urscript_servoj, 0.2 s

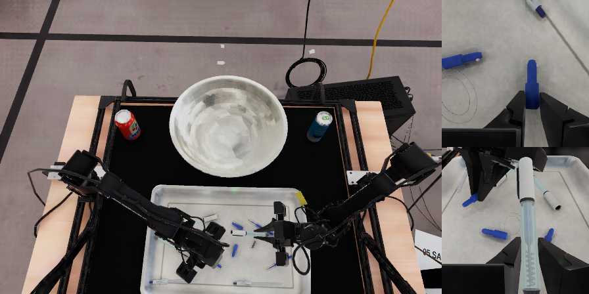R joints 36 97 29 39 34 16, -149 -94 73, 2 91 -41, 100 -1 3, 13. L joints -26 114 70 -14 5 6, -223 41 34, -31 -44 -84, -83 56 1, 11. Camera -307 12 1024, 43 1 -90, 2 -100 0
servoj([0.6356, 1.6913, 0.4999, 0.6735, 0.5887, 0.2723]) # right
rq_move(212) # right
servoj([-0.4609, 1.9908, 1.2294, -0.2436, 0.0811, 0.1039]) # left
rq_move(221) # left

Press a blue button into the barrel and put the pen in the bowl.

rq_move(255) # right
servoj([-0.4537, 2.0087, 1.3190, -0.3732, 0.0688, 0.0461]) # left
rq_move(255) # left
